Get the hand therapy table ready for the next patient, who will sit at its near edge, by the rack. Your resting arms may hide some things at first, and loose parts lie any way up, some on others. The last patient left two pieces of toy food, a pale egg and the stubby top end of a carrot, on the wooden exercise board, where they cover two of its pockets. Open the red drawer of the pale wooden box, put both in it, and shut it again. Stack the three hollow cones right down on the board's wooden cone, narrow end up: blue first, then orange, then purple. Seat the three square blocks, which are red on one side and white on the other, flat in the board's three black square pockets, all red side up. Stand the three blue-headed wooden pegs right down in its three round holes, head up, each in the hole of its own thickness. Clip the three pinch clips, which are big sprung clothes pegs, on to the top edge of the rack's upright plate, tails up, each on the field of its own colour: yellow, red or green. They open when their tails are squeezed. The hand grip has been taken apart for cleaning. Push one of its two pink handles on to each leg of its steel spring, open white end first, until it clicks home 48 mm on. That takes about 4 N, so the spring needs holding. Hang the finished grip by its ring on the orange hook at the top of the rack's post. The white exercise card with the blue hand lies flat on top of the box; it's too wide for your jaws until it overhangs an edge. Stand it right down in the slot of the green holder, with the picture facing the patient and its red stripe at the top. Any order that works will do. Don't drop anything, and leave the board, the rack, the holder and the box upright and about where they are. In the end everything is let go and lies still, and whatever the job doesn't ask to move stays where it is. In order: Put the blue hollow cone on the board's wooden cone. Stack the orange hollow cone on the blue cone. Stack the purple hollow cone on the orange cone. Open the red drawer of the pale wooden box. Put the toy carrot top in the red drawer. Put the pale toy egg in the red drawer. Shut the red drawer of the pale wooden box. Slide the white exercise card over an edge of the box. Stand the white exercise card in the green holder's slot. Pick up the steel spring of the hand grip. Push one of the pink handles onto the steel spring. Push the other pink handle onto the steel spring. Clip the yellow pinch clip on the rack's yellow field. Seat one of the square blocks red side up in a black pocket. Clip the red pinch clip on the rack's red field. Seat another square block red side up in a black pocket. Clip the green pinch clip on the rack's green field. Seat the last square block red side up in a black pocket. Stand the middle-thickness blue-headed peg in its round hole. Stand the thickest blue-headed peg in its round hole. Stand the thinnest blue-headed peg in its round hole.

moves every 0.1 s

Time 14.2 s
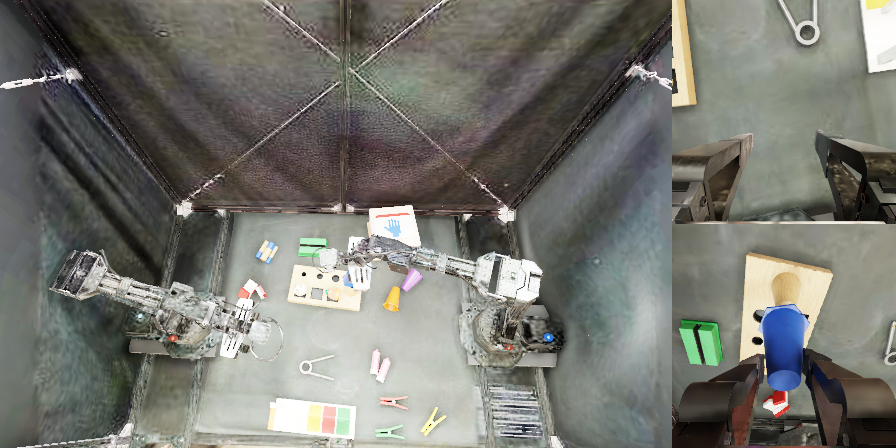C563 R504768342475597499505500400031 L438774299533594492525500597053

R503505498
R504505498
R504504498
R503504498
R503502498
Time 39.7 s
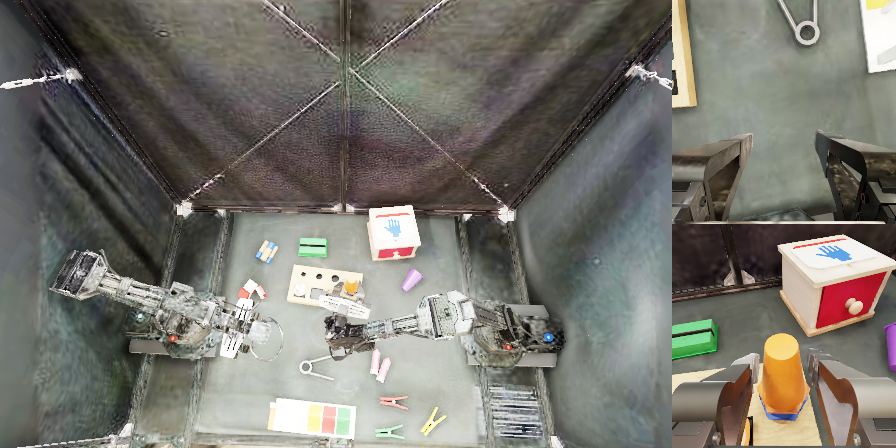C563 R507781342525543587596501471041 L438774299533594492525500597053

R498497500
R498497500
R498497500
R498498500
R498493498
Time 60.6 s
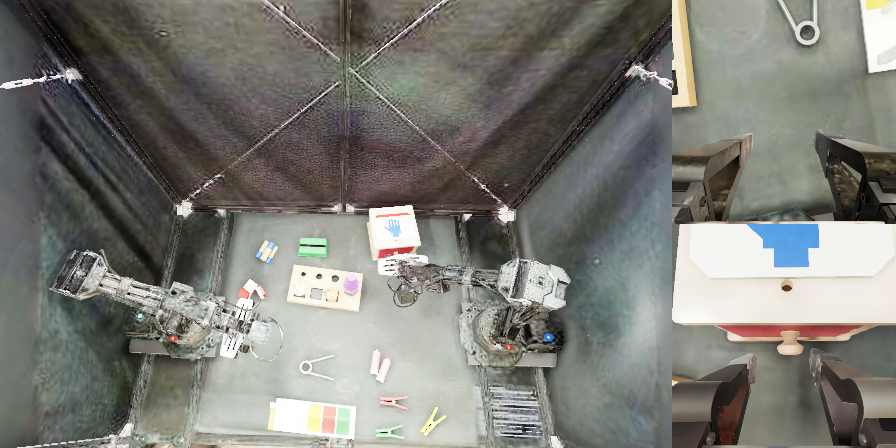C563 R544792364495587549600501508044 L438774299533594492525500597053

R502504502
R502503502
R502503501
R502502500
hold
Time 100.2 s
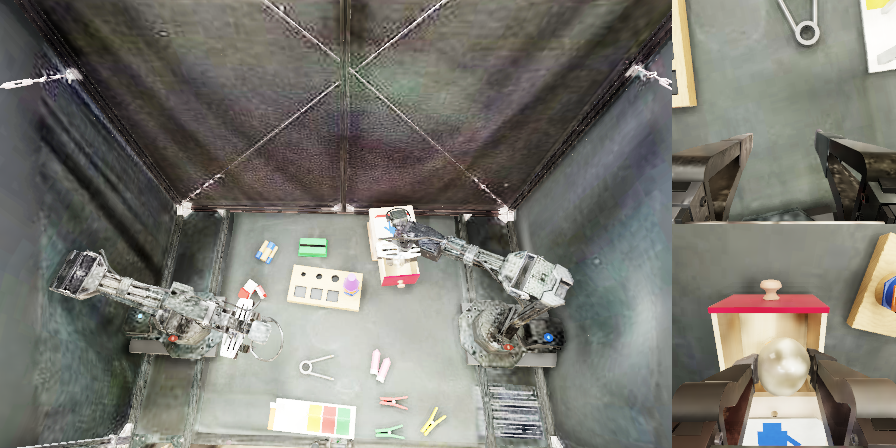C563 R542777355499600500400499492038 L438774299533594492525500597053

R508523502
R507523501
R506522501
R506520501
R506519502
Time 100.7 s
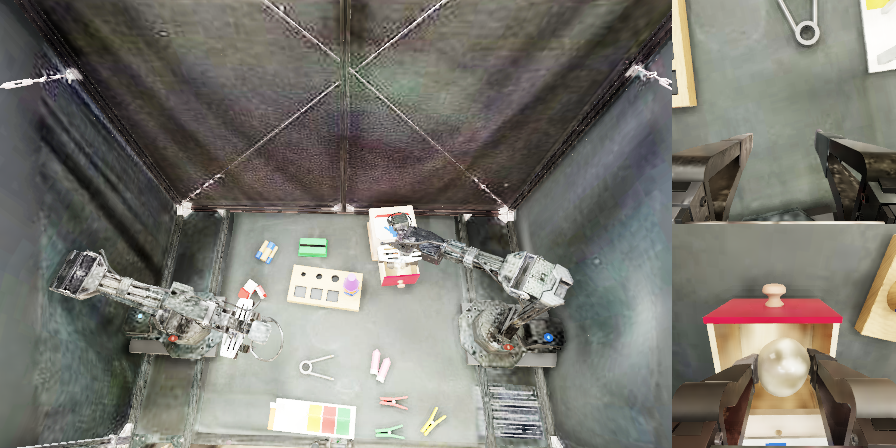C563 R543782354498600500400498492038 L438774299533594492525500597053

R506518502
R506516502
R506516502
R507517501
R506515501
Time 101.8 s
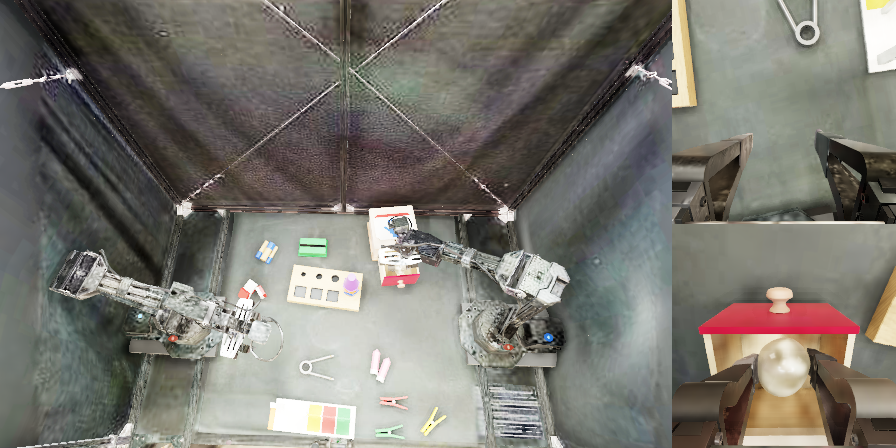C563 R545787354500600500400500492038 L438774299533594492525500597053

R502505501
R501502500
hold
R500503500
R500506500
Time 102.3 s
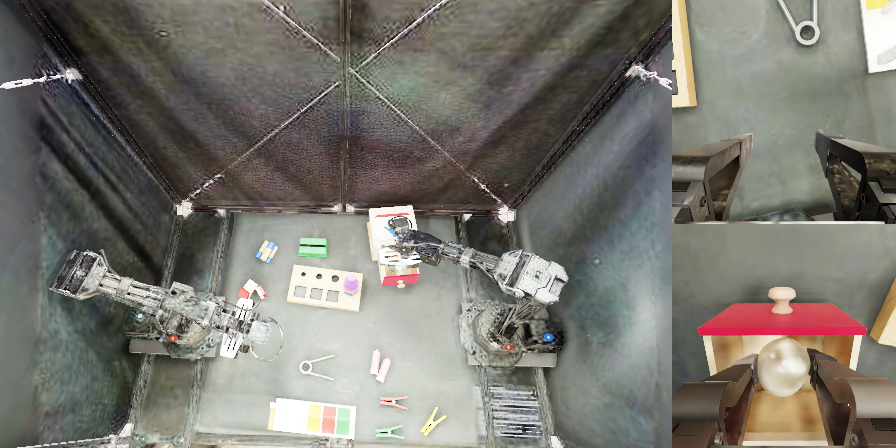C563 R545788354500600500400500493038 L438774299533594492525500597053

R500507500
R500507500
R500508500
R500506500
R500507500
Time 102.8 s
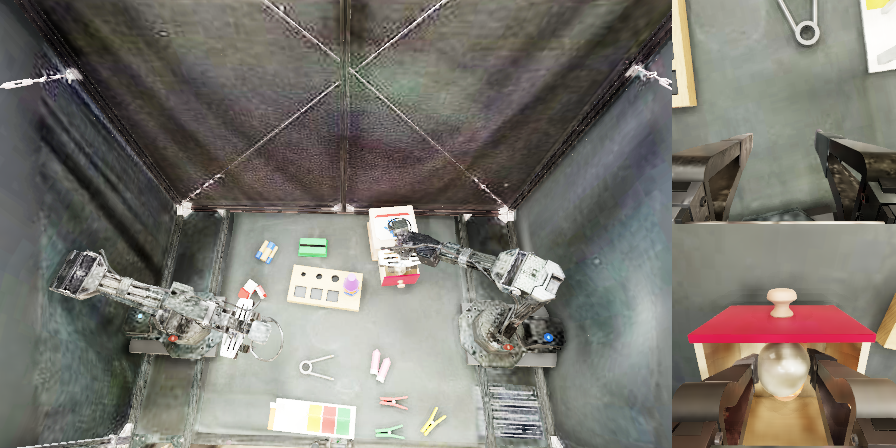C563 R545792354500600500400500493038 L438774299533594492525500597053

R500507500
R500507500
R501507500
R501508500
R500507500
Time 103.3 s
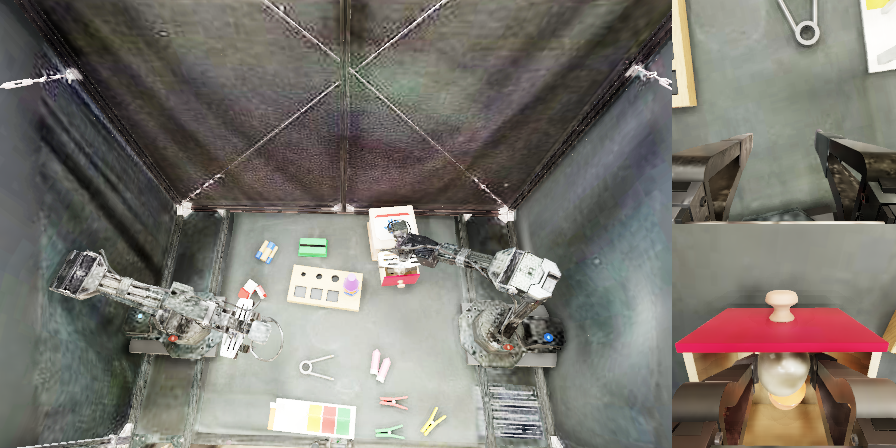C563 R545795354500600500400500493038 L438774299533594492525500597053

R500507500
R501508500
R501507500
R500507500
R500508500
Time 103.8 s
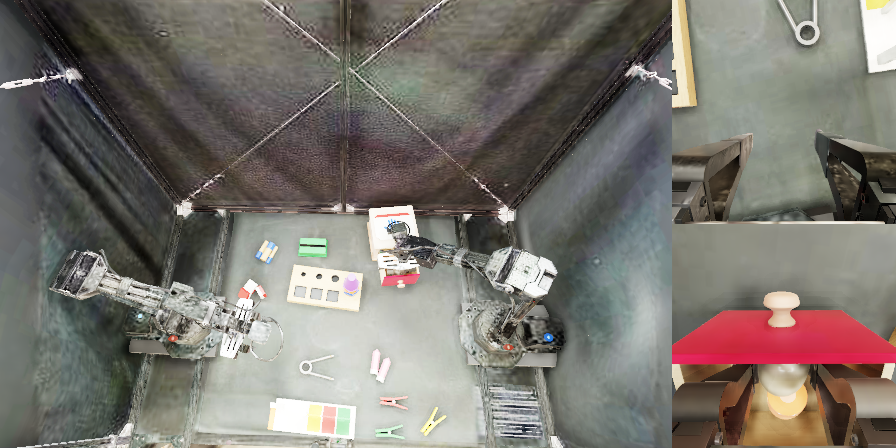C563 R545798354500600500400500493038 L438774299533594492525500597053

R501507500
R501504500
hold
hold
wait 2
R500500500500500499514
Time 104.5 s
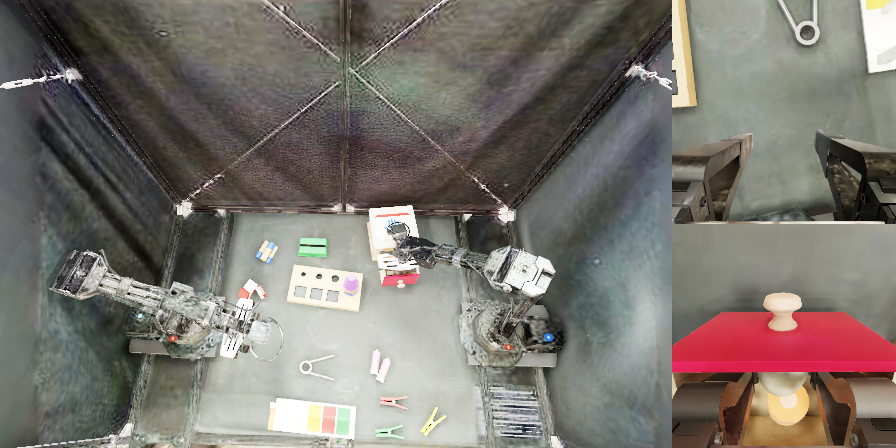C563 R545799354500600500400500492039 L438774299533594492525500597053

R500500500500500499507
R499499500500500500505
R498499500
hold
hold
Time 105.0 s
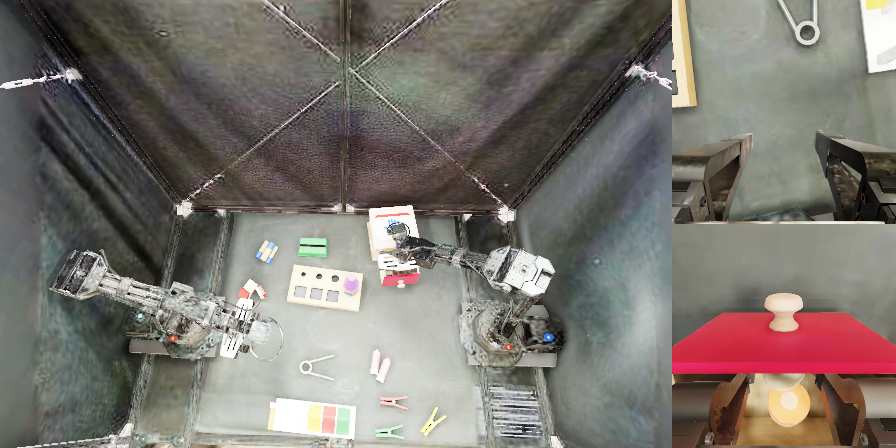C563 R545799354501600499400501492046 L438774299533594492525500597053

R498493500
R499487500
R498470501
R497455501
R497446501
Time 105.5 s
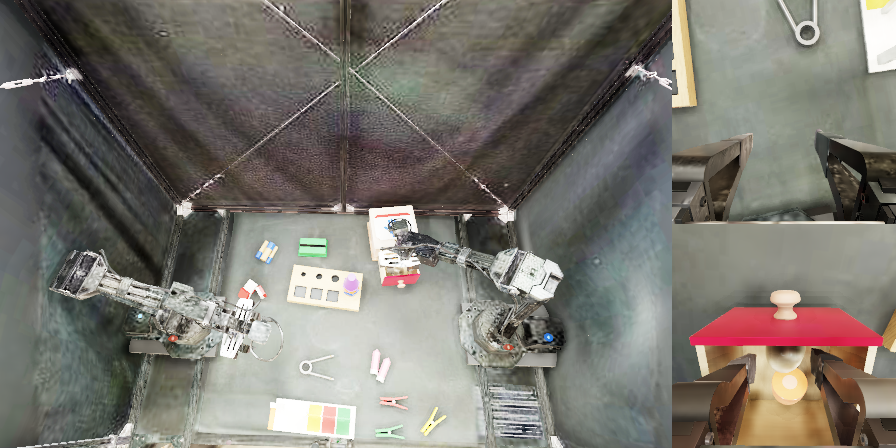C563 R546790354502600499400502492046 L438774299533594492525500597053

R498444501
R499454497507499498461
R499464492514498494461
R498478480517496492475
R499486472518495491494
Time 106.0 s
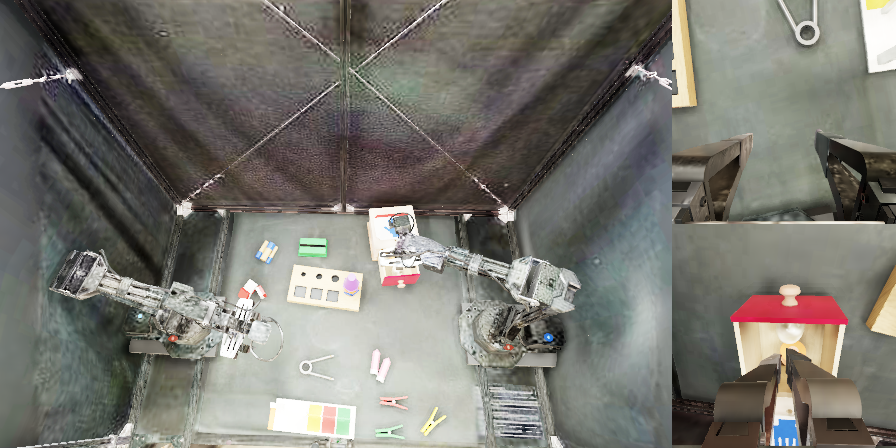C563 R546775350509599513401510493004 L438774299533594492525500597053

R502501468518495491500
R505512465517495491500
R504513475512496493500
R503519480511496494500
R505529483512498493500
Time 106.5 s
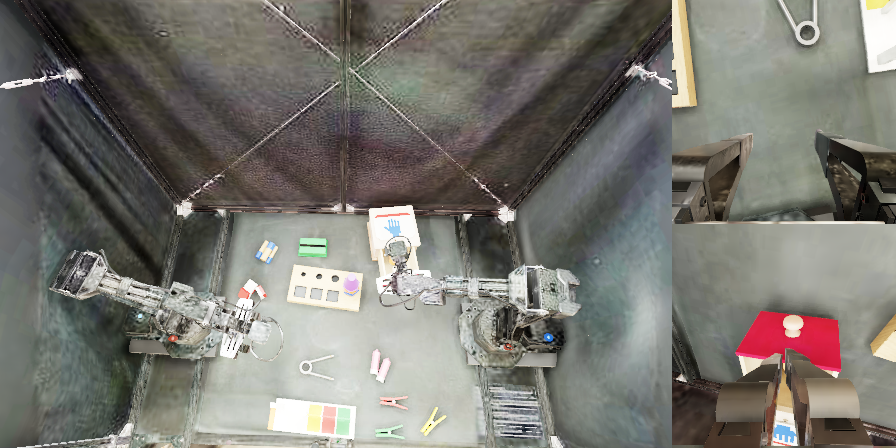C563 R546779338518592534403522493003 L438774299533594492525500597053

R505532482512497493500
R503535487513496492500
R504538494515496490500
R503530498512496492500
R502522503506497496500
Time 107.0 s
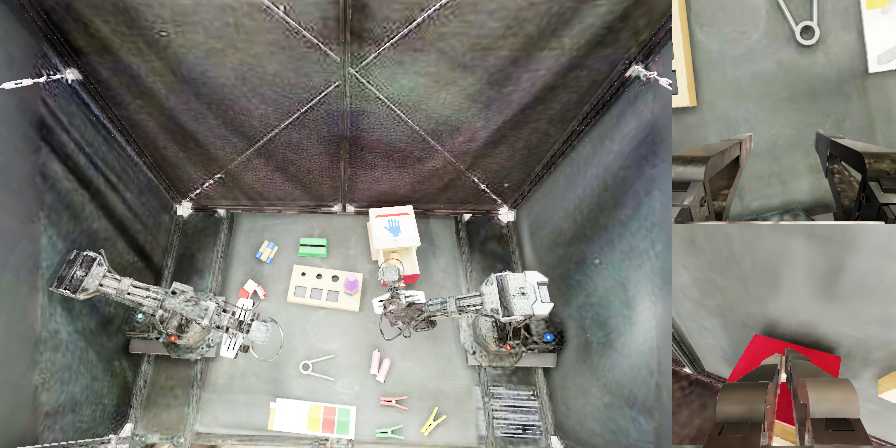C563 R546793334526583550406533493003 L438774299533594492525500597053

R503518508503499498500
R502512513
R503506517
R502503523
R501502525
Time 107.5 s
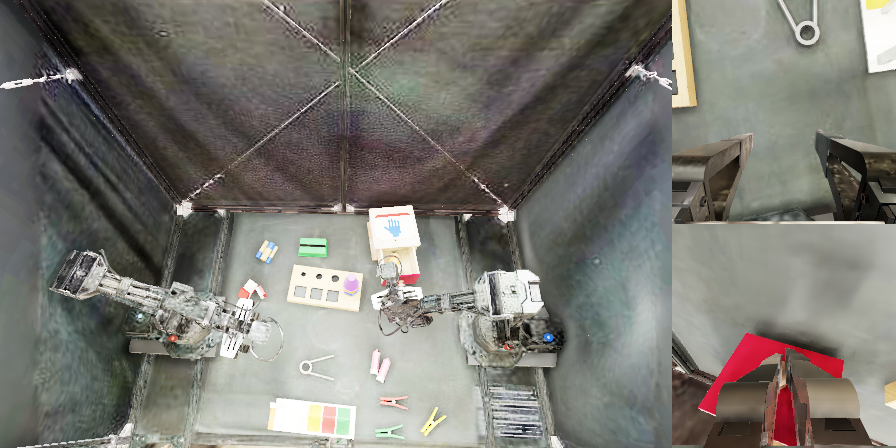C563 R546797340526582551406534494003 L438774299533594492525500597053

R500501527
R499499528
R497499528
R497499528
R497499528
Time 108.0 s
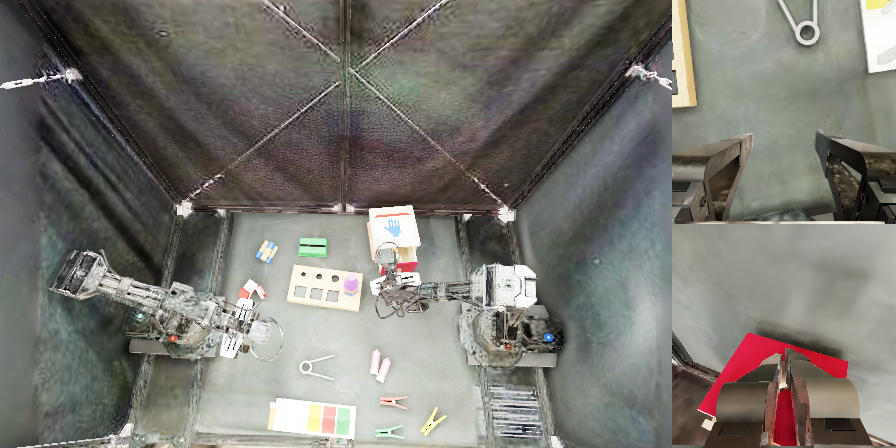C563 R546798351527582551406535494003 L438774299533594492525500597053

R497499528
R498499520
R499499518
R498499516
R498499517
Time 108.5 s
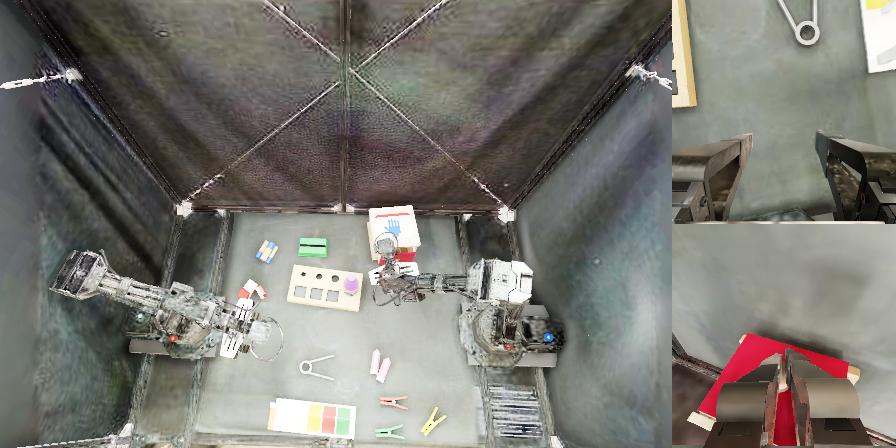C563 R545798359527582551406535494003 L438774299533594492525500597053

R498499514
R499498512
R498498511
R499498510
R499498511
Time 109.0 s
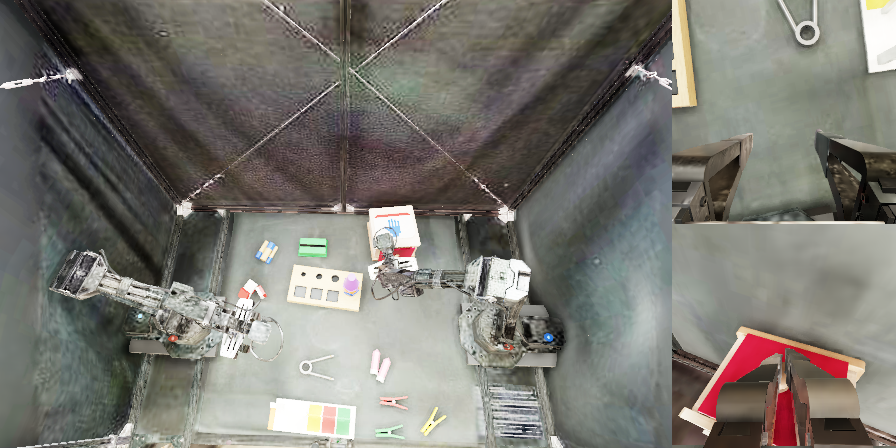C563 R545798362527582551406535494003 L438774299533594492525500597053

R499498511
R499498510
R499498507
R499498505
R499498504
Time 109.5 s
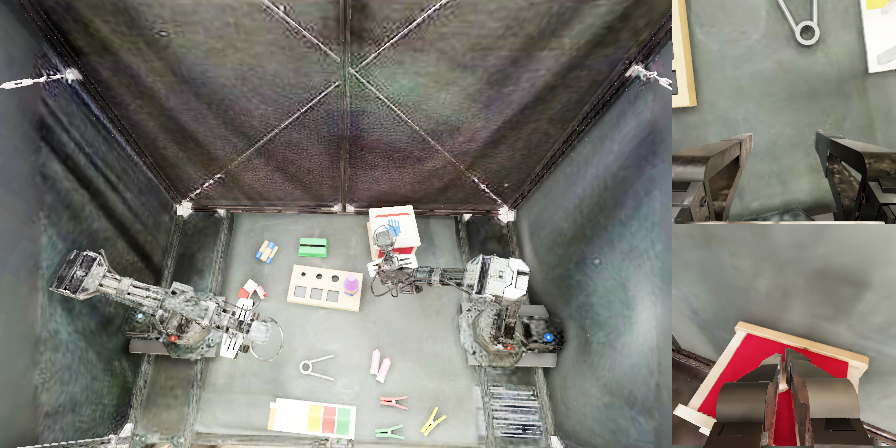C563 R545798365527581552406535494003 L438774299533594492525500597053

R500498504
R499499504
R500498504
R500498503
R501499502
R500499502
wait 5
R499495496
R500490492
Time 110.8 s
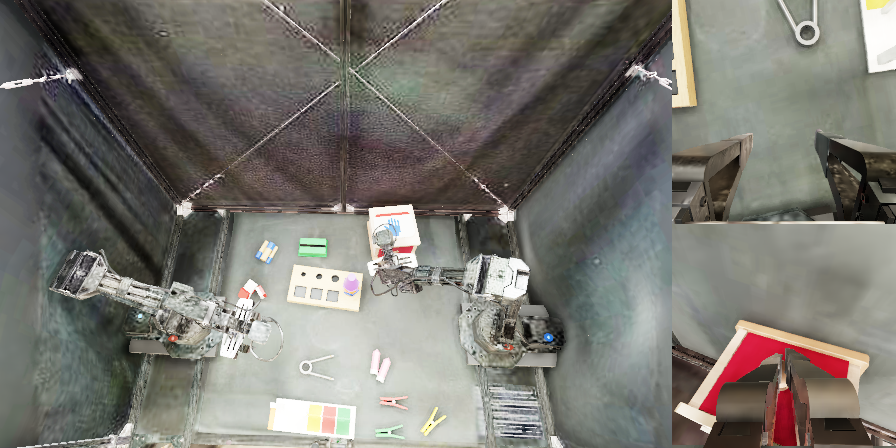C563 R545797365527581552407535494003 L438774299533594492525500597053

R500483486
R500478481
R499470484497493500536
R500463492494488499536
R502463500492484499523
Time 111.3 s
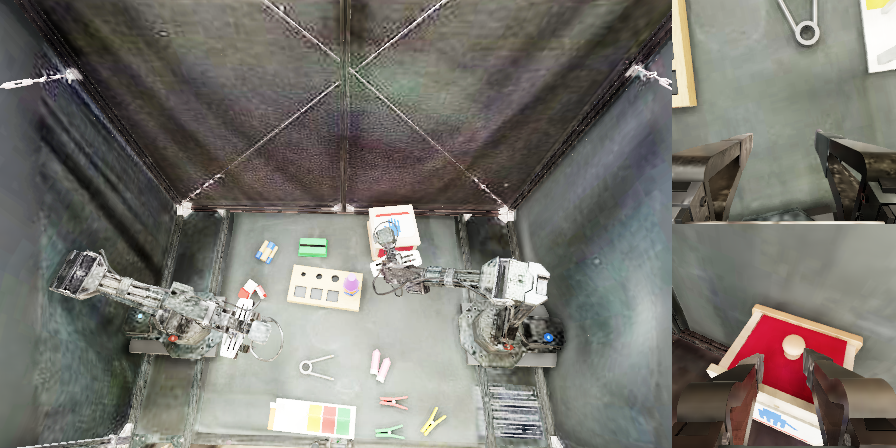C563 R545785362523583551408536483035 L438774299533594492525500597053

R503466505492483499505
R503469509491482499500
R503470511491482499500
R504472513491482500500
R504474514491482500500
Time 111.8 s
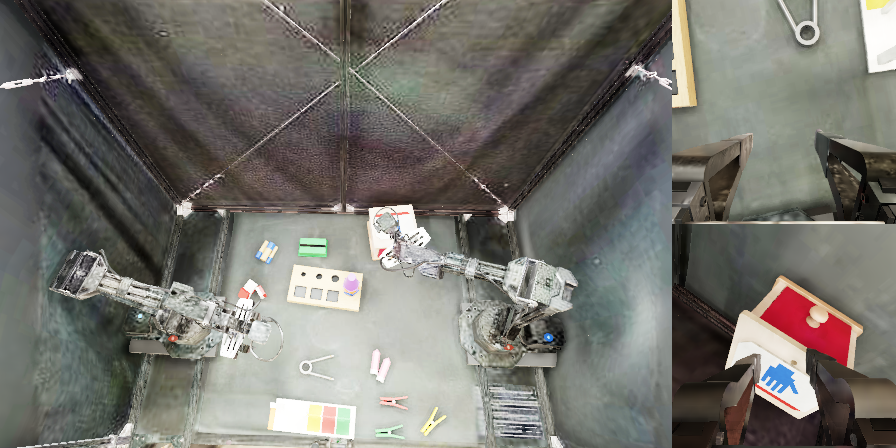C563 R548772368513588545420536452038 L438774299533594492525500597053

R504477515491482500500
R504479516491483500500
R504482517491483500500
R505484517491482500500
R504487518491482500500
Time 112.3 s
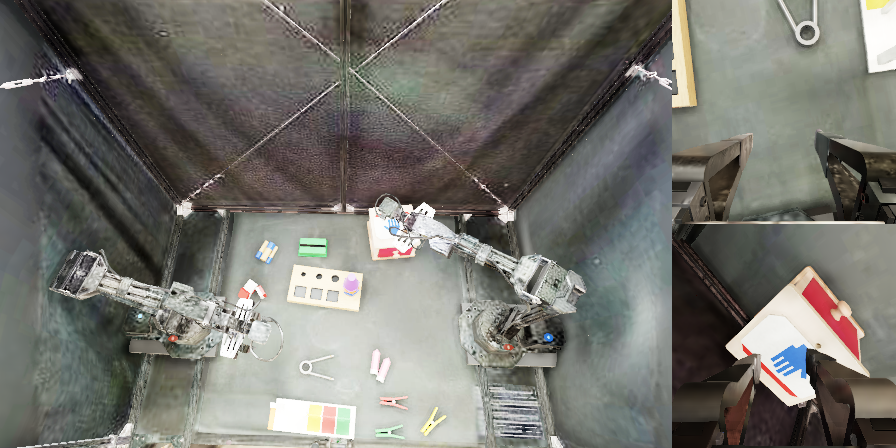C563 R552764377505593535440531426038 L438774299533594492525500597053

R504489519491482500500
R504494518490482500500
R504499517490482499500
R503503516490482499500
R502505515490482500500
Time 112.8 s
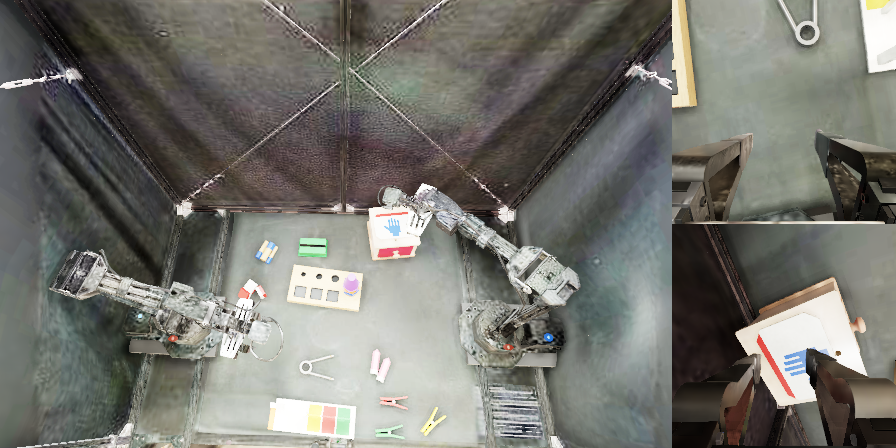C563 R556762386500597523467522408038 L438774299533594492525500597053

R502509513490482500500
R502510512490482499500
R501513509490481499500
R501515506490481499500
R500519502491484500500
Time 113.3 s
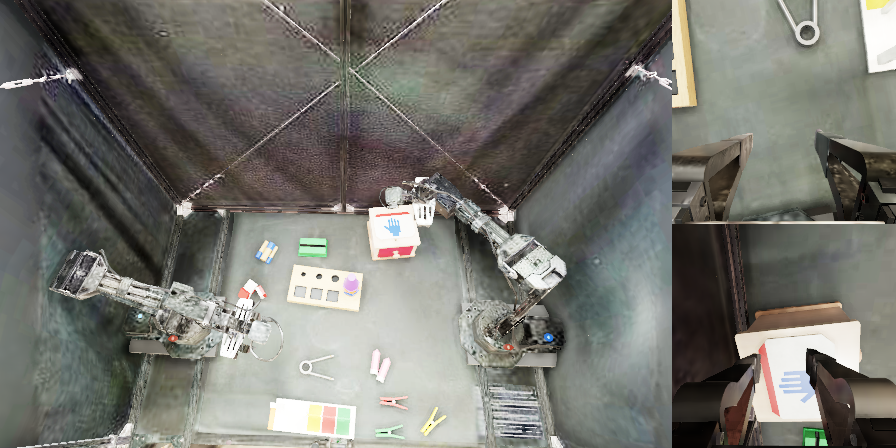C563 R560767392499600510496510401038 L438774299533594492525500597053

R499521499492487500500
R498520498494490500500
R497514497496494501500
R497513495497497501500
R497513493
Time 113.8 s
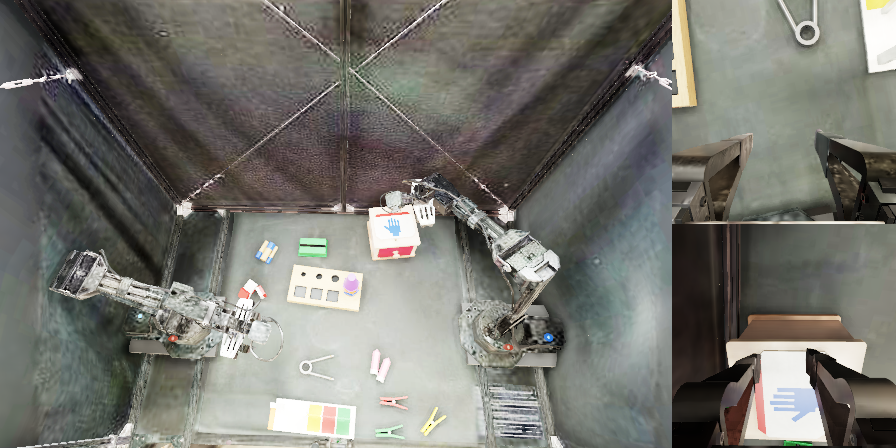C563 R561773393500600505507505400038 L438774299533594492525500597053

R497514492
R497514492
R497512492
R497512493
R497512492
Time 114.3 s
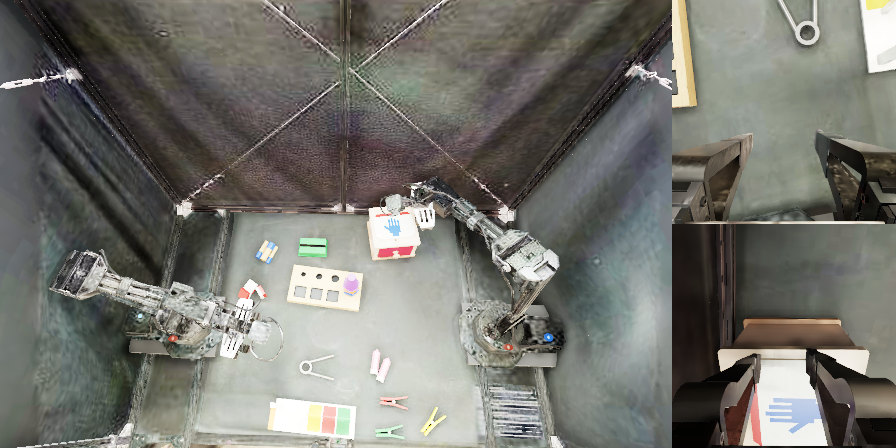C563 R561776392500600504508504400038 L438774299533594492525500597053

R497510493
R496507494
R496506493
R496505493
R496505494
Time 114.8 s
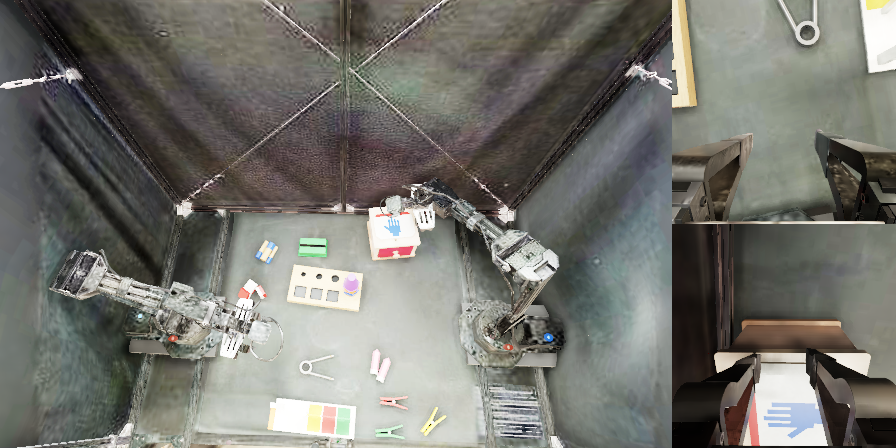C563 R561777392500600504508504400038 L438774299533594492525500597053

R496504494
R497504495
R498502496
R498501498
hold
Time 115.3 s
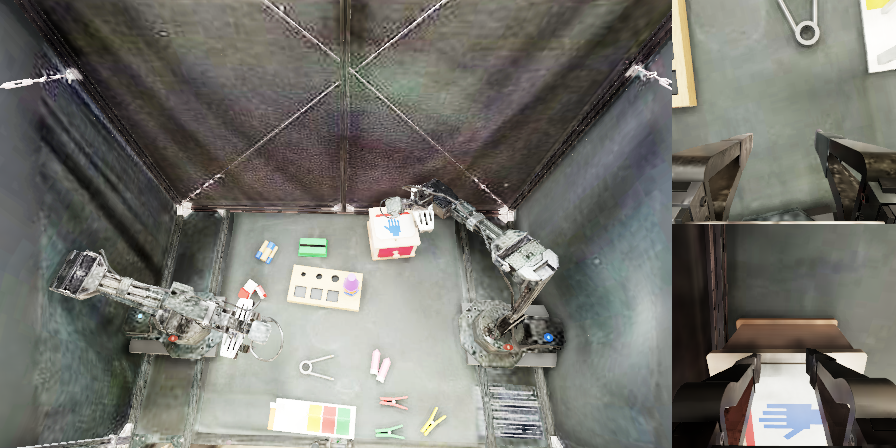C563 R561778391499600503507503400038 L438774299533594492525500597053

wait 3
R499501499
R499503500
R499504500
R499504500
R499505499499500500500
R500505500
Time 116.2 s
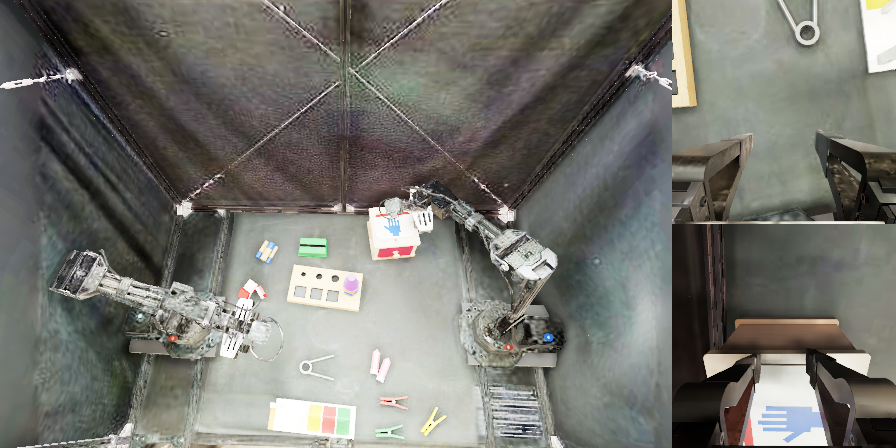C563 R561780391499600502508502400038 L438774299533594492525500597053

R501505499
R501505499499500499500
R501505500
R501506500
R500500500500500500500
R500500500
R500499499
R500499500
R501498500
R501497499
R501497499
R497497500
R495498499
R492499500499498499500
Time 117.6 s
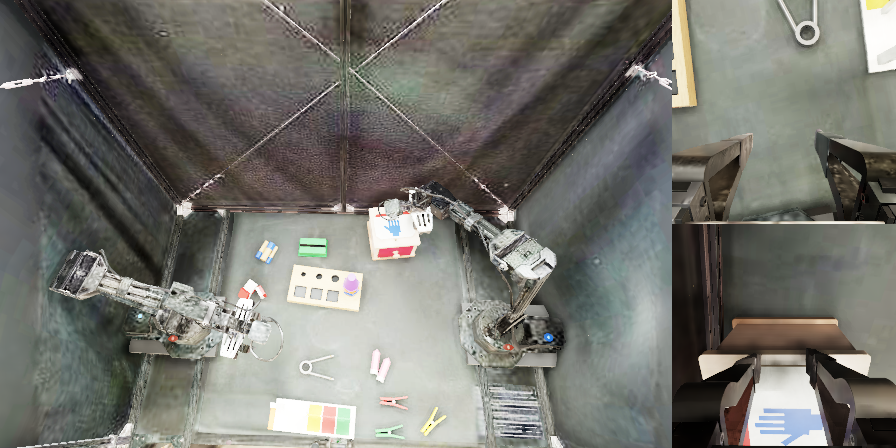C563 R560781390499600502508502400038 L438774299533594492525500597053

R490502503498495499500
R489501505499494499500
R488503504500494499500
R486504503500494500500
R486502501499493500500
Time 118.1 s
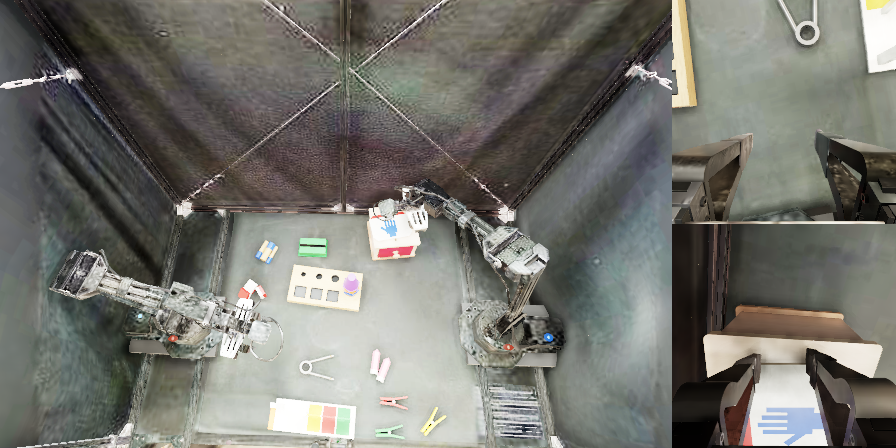C563 R556781392500600501517501401038 L438774299533594492525500597053

R485500501499493500500
R484499500500493500500
R485501499500494500500
R486501499500495500500
R489500500500496500500
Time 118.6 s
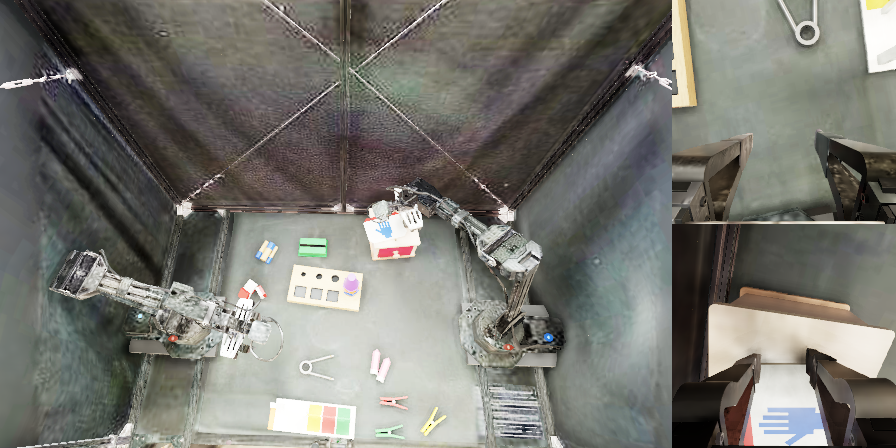C563 R551781392500600501525501403038 L438774299533594492525500597053

R490500500500495500500
R489500499500495500500
R489500499499495500500
R491499499500497500500
R495499499
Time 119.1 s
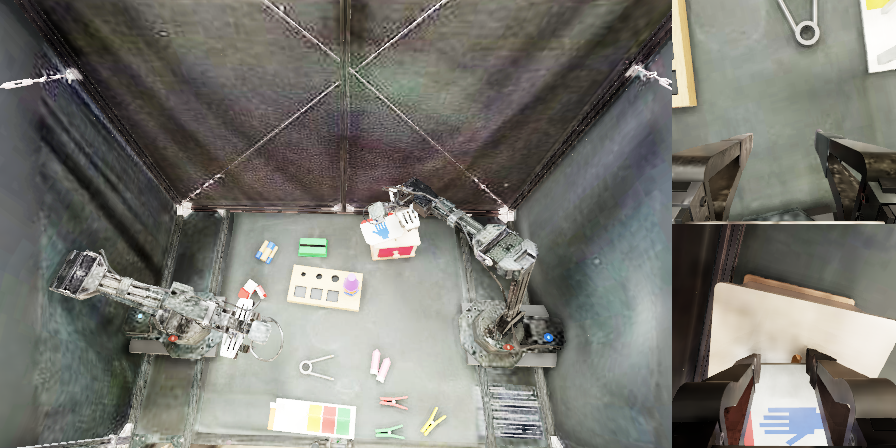C563 R548781392500600500530500405038 L438774299533594492525500597053

R496499499
R497499500
R500500500
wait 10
R502494500 L502495502494496497500
R503488500 L504491505489491494500
R505479501 L508491512486488492500
R507470503 L510493515485487491500
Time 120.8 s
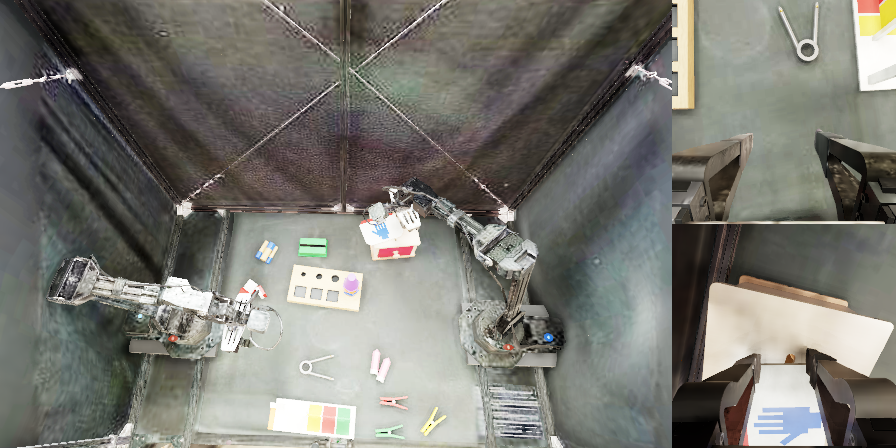C563 R549779391502600499532498405038 L440771301541590484516511598053

R510464494504506503500 L513495519485487491500
R513465483505511505500 L515497520486488492500
R513471480505511505500 L512498517488490494500
R515483476504510505500 L512500517489491495500
R516492469503509505500 L514501518489492495500
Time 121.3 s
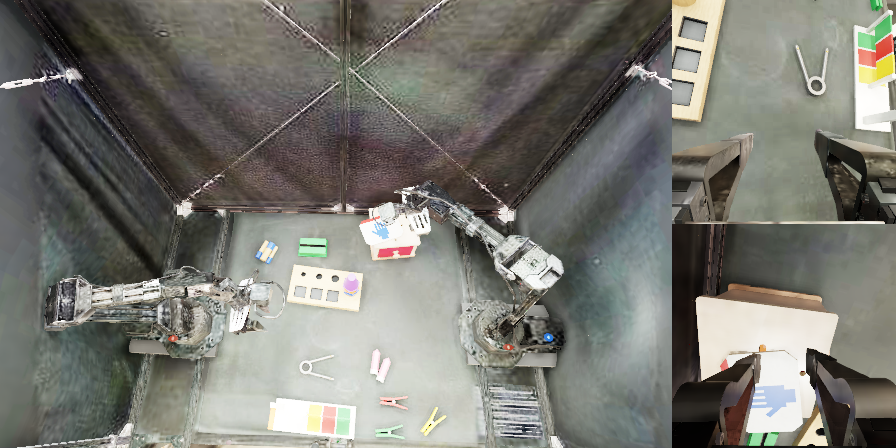C563 R554770382497600504520504402038 L446769310553581475504527596053

R516497464503509504500 L516502522488491494500
R510497477502506503500 L510501515492493496500
R510501477502505503500 L511502516491493496500
R513504472502507503500 L515502518491494495500
R515505466503508503500 L518502526489491495500
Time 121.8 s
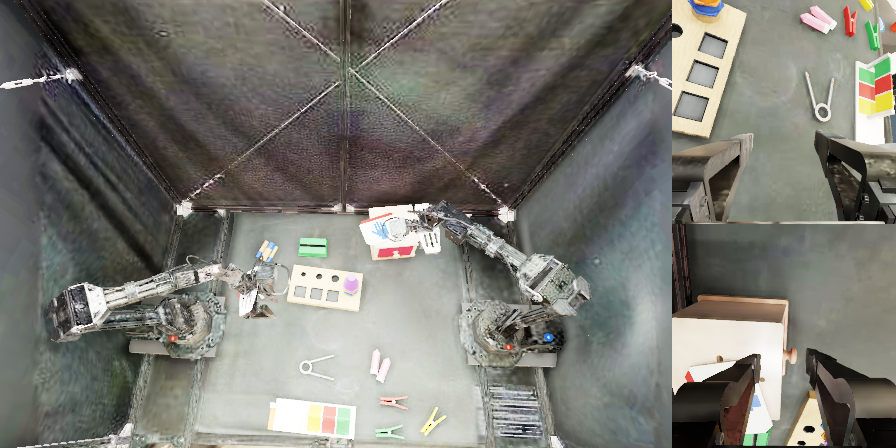C563 R560770369493599507510508401038 L452770318561573470496540592053

R510503478502506502500 L513500518492493496500
R509511481502507503500 L516498519492494495500
R511521480503510504500 L522497525491493493500
R511524478503511504500 L524497531490491493500
R507515487502507502500 L525497534489491493500
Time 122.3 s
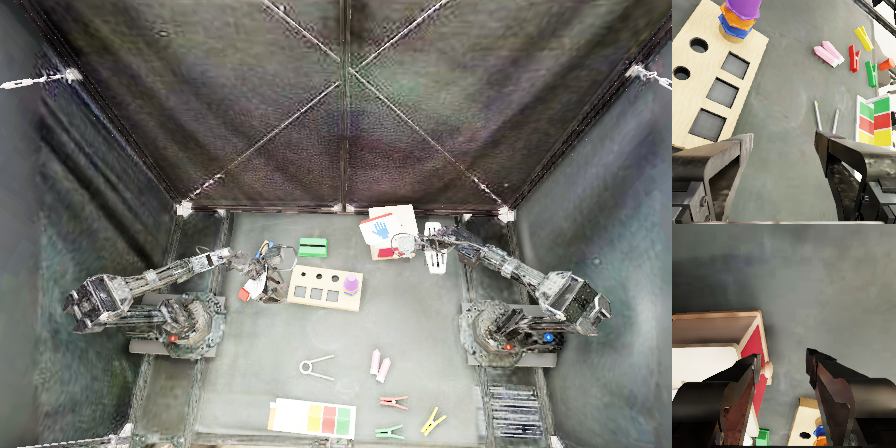C563 R564777359489599512499512401038 L460772329569565468489553584053

R503506495501503501500 L526496534489491492500
R501502500 L525497533490491492500
L526497533490491492500
R501501502 L527497535489491492500
L526496535490492491500
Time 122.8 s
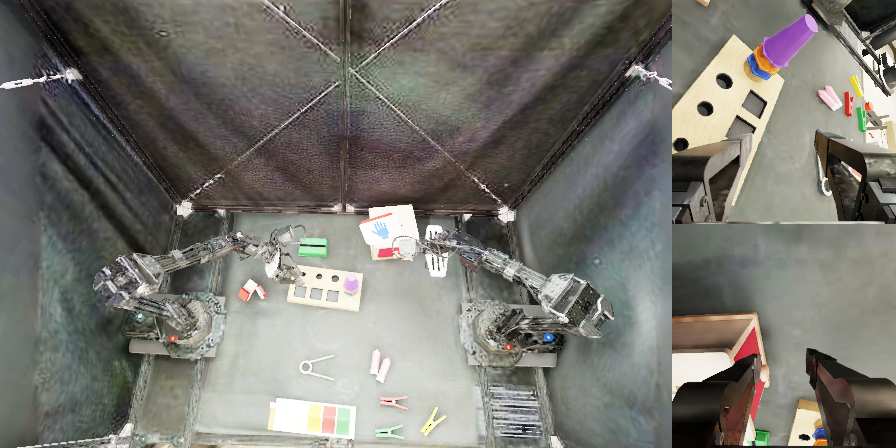C563 R564778358488598513498512401038 L471774342578554468483567572053

L525496535490491491500
L526496535490491491500
L525496535491491491500
L526496535491492491500
L526495536490491491500
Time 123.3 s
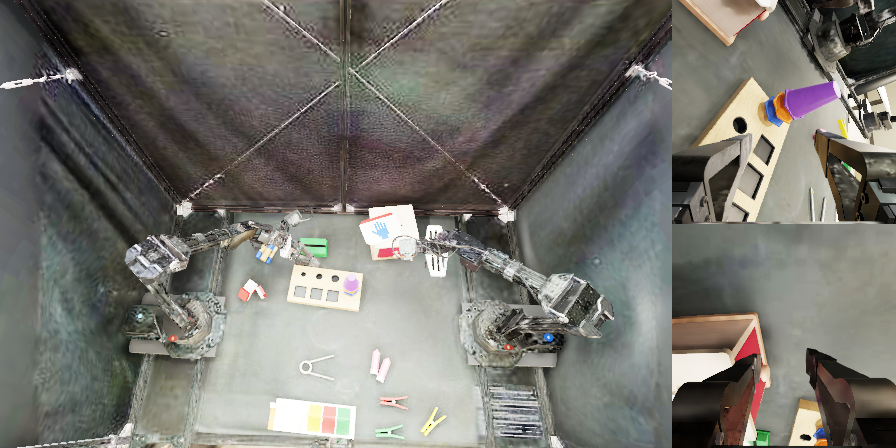C563 R564778358488598513497512401038 L482776357587541471481580557053

L524495533491492491500
L524494533491491491500
L525494535490490491500
L522493530492491491500
L523493530491491491500
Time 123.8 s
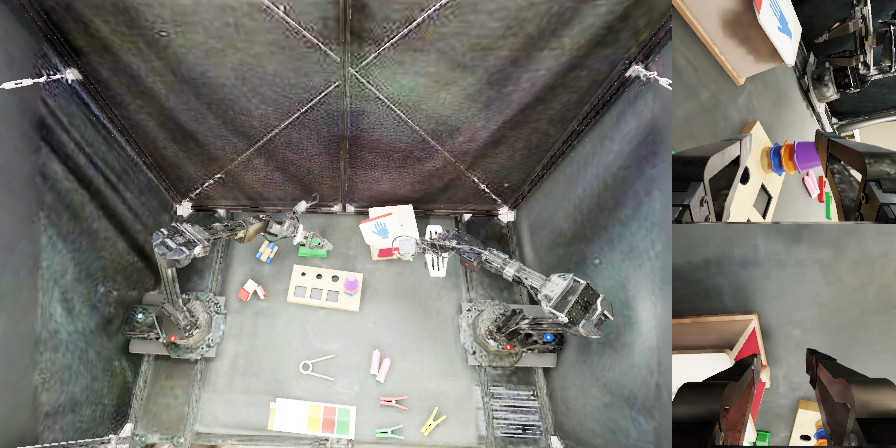C563 R564778358488599513497512401038 L492778370593529478482589541053

L525494533489489490500
L519492525492492491500
L519491524491491490500
L522490525489490489500
L517490518492493491500
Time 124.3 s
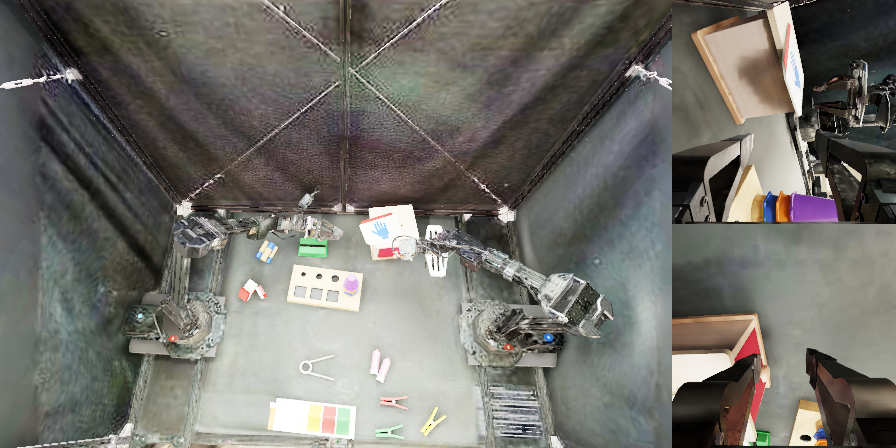C563 R564778358488599513497512401038 L500781381598517489486597522053

L517490514492493491500
L518489514491491490500
L515490511493493492500
L514489508492493491500
L513488507491492490500
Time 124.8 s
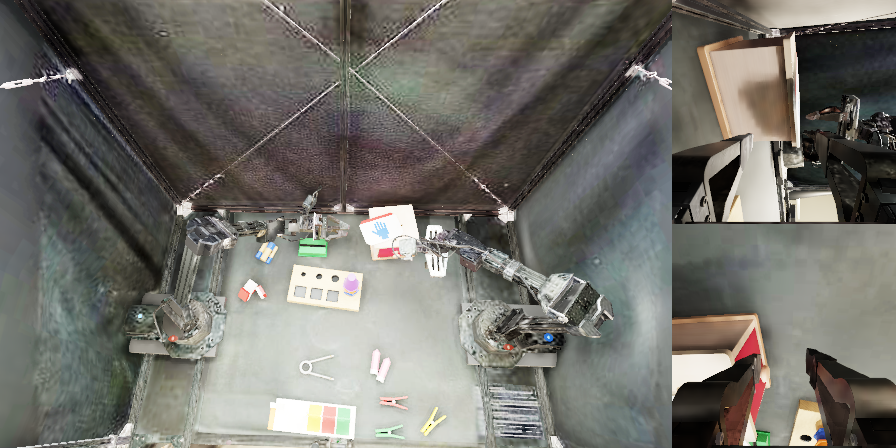C563 R564778358488599513497512401038 L506783387600507500493600506053

L512488504492492491500
L511488502497496493500
L510488501500499495500
L509490501501500496500
L510489501502500497500
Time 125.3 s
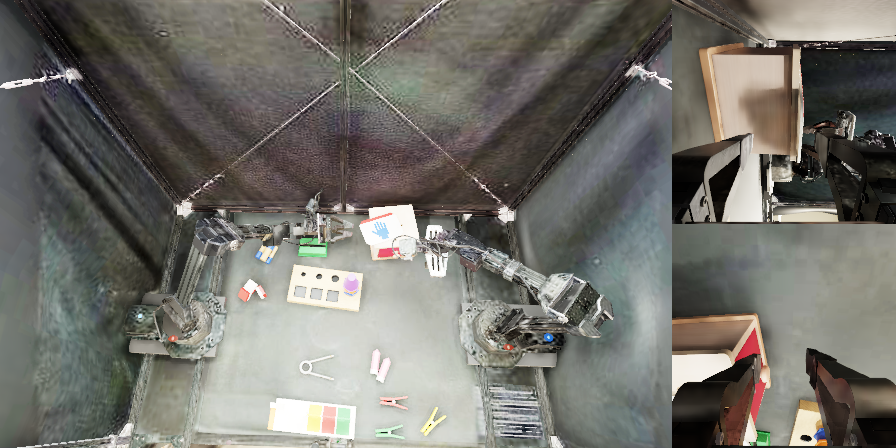C563 R564778358488599513497512401038 L510784388600504505496600499053

L510488500502500497500
L508487499502500497500
L505487500502500497500
L503487499502500497500
L503487498502501497500
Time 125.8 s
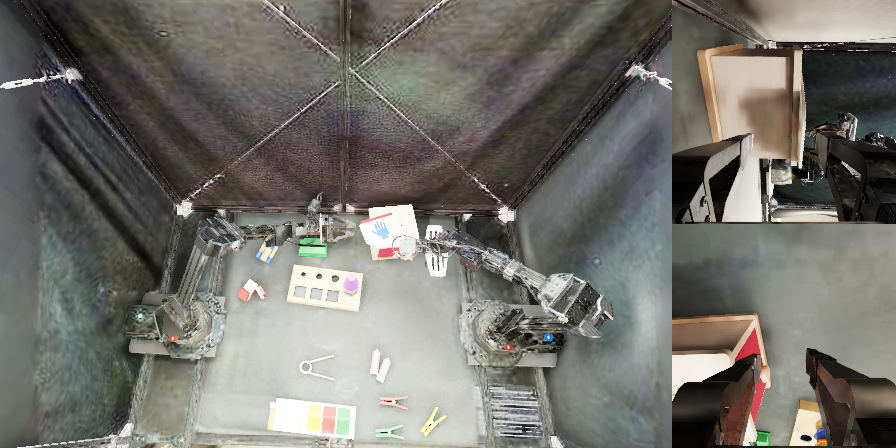C563 R564778358488599513497512401038 L511785388600503505497600499053

L503487498502501497500
L502486499502501497500
L502488499502500498500
L501489500
L501490500
L501491501
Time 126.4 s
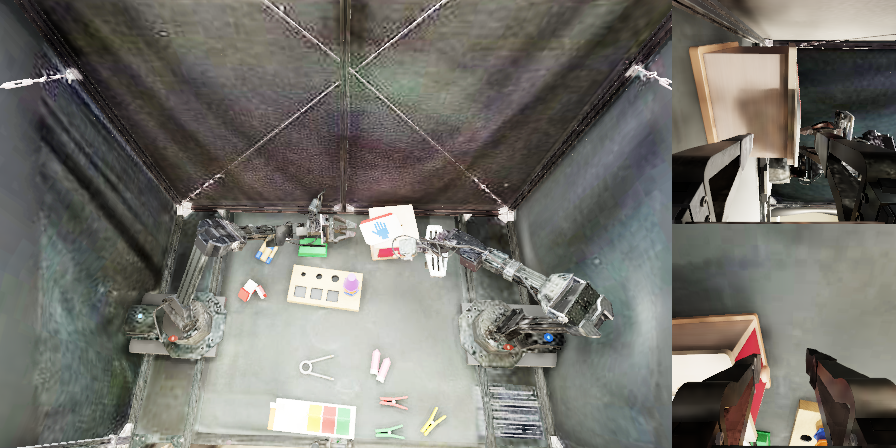C563 R564778358488599513497512401038 L512783387600502505498600499053

L500494501
L500496501
L500498501
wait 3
L503500500
L508499500
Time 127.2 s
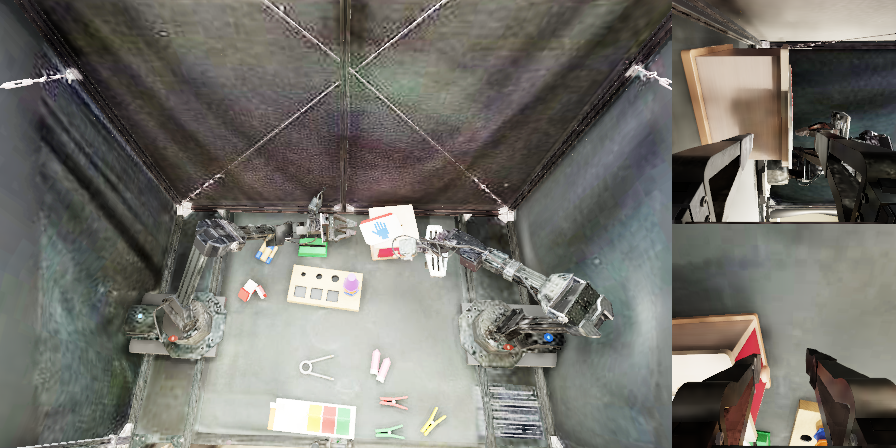C563 R564778358488599513497512401038 L512781388600501505499600500053

L511500500
L512501500
L511505500
L510507501
L507512501
